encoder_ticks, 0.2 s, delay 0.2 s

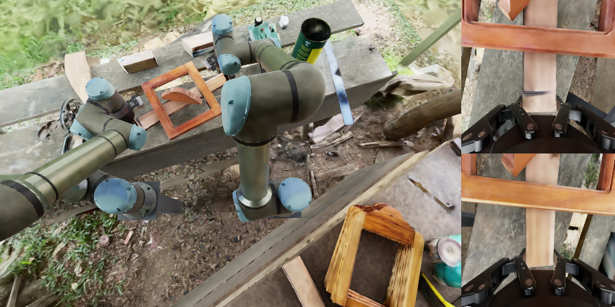R joints 100 -63 99 -126 -91 68, 571 -64 52, 1 -1 -100, 84 55 0, 63. L joints 69 -104 146 -133 -90 -143, 316 328 53, -1 0 -100, -84 -55 1, 74. Camera -75 -76 984, 28 -1 -96, -1 -100 1
3191,1327,3178,611,1016,2824,63,2835,868,3707,540,1024,419,74

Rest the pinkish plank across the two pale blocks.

3184,1331,3137,654,1019,2828,23,2853,889,3657,570,1025,447,34
